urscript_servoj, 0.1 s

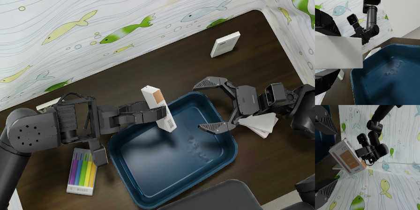R joints -4 -75 55 -106 -54 -48 37, 320 -128 175, 26 97 4, 97 -26 1, 99. L joints -52 46 -53 -104 -63 -57 1, 351 -42 186, -8 -94 -34, 52 25 -82, 76. Camera 161 37 1032, 23 -9 -97, -37 -93 0
servoj([-0.0613, -1.3114, 0.9623, -1.8430, -0.9340, -0.8405, 0.6458]) # right
rq_move(20) # right
servoj([-0.9086, 0.8115, -0.9325, -1.8161, -1.0910, -1.0008, 0.0099]) # left
rq_move(76) # left

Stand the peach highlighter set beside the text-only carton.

servoj([-0.1564, -1.3253, 0.9346, -1.8676, -1.1072, -0.6638, 0.8097]) # right
rq_move(21) # right
servoj([-1.0250, 0.7243, -0.9551, -1.7519, -1.2127, -1.0899, 0.0640]) # left
rq_move(100) # left
